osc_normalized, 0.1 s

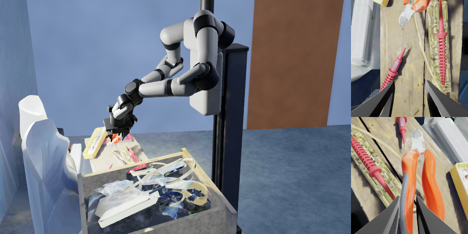R 401 -109 105, 40 53 -75, 79 -61 -1, 22. L 469 80 167, -1 -38 -92, -100 4 0, 42. Base. Camera 822 1617 831, -35 -87 -34, -93 37 0

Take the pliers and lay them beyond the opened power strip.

[0.026, 0.028, 0.006, -0.008, 0.000, 0.106, 1.00, 0.000, 0.000, 0.000, 0.000, 0.000, 0.000, 0.03, 0.000, 0.000, 0.000]
